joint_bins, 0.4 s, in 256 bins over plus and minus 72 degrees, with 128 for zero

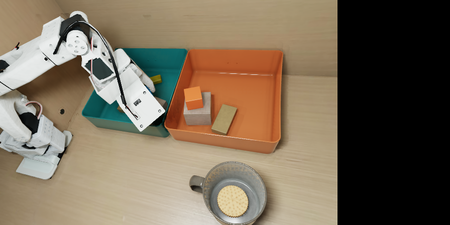R joints -27 10 -17 87 20, 214 114 98, 16 4 -99, -69 -71 -15, 30. Camera 403 -91 402, -34 47 -82, 93 26 -24

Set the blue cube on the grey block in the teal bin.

127 131 138 116 131 0
